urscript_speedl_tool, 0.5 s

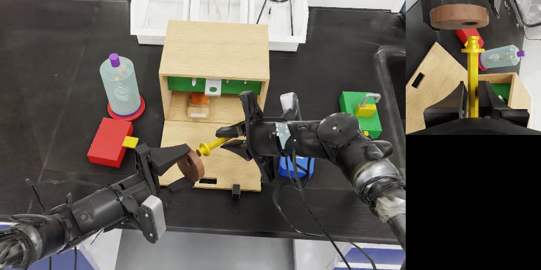R 40 608 409, -72 56 42, -27 -77 58, 11. L -29 607 349, 83 12 55, -5 -96 29, 63. Camera 816, 0 82 57, 100 0 0

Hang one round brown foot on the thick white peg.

speedl(in_tool([-0.006, 0.001, 0.000, -0.01, -0.01, 0.00]), a=5) # right
rq_move(255) # right
speedl(in_tool([-0.008, -0.002, -0.003, -0.05, -0.01, -0.31]), a=5) # left
rq_move(194) # left
